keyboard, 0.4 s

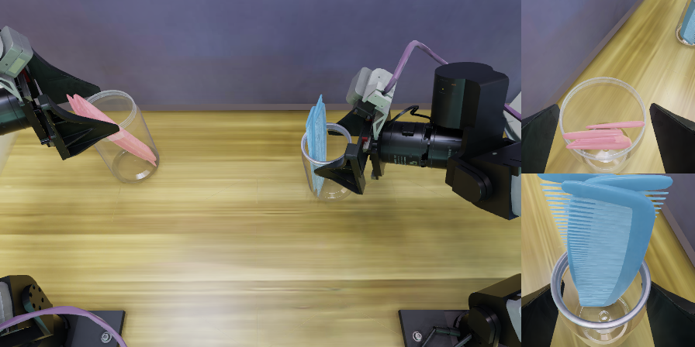R 104 452 326, -87 34 37, 35 -11 93, 75. L -244 404 373, 85 14 50, 51 0 -86, 87. Camera 572, 0 85 53, 100 0 0

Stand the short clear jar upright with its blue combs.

R> d2 f7 w3 i1 e1 j8 x41
